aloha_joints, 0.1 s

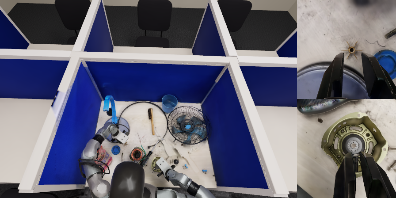R joints 1 -76 18 -53 67 46 -13, 150 -135 60, 37 36 -86, 68 -73 -1, 8. L joints -84 51 -90 39 -29 -23 -75, 285 119 59, -26 -40 -88, -85 52 2, 23. Camera 56 -48 1059, 49 2 -87, 7 -100 1
[-1.471, 0.896, -1.578, 0.684, -0.512, -0.400, -1.318, 0.28, 0.015, -1.331, 0.313, -0.920, 1.167, 0.796, -0.220, 0.10]

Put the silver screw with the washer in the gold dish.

[-1.471, 0.896, -1.578, 0.684, -0.512, -0.400, -1.318, 0.29, -0.035, -1.291, 0.356, -0.898, 1.154, 0.822, -0.234, 0.00]
